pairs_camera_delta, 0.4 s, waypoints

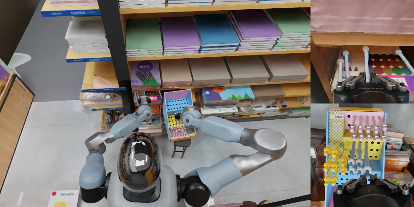R 154 74 1245, -11 -1 99, -98 16 -11, 9. L -86 -55 1485, -6 -38 92, 100 -6 4, 9. Camera 1286, 0 -55 -83

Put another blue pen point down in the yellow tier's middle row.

R: position x=+0 y=+1 z=+2 rotation rx=+0.1 ry=+0.1 rz=-0.1 grip=-9 | L: position x=-1 y=+5 z=-3 grip=-9
